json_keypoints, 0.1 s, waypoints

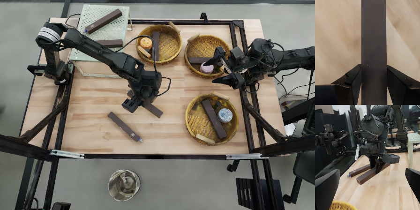R -62 -222 200, -31 95 1, 94 31 -16, 81. L -140 46 58, -26 -20 -95, -81 58 10, 27. Camera -438 -11 854, 34 0 -94, 0 -100 0
{"right": {"points": [-24.5, -335.7, 199.4, -109.2, -237.3, 208.4, -14.9, -206.1, 192.5]}, "left": {"points": [-109.7, 70.4, 171.5, -159.5, 60.0, 60.3, -121.3, 32.8, 55.7]}}

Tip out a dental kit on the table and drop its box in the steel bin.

{"left": {"points": [-102.1, 33.3, 168.5, -162.0, 30.0, 62.5, -138.6, -5.0, 58.8]}}
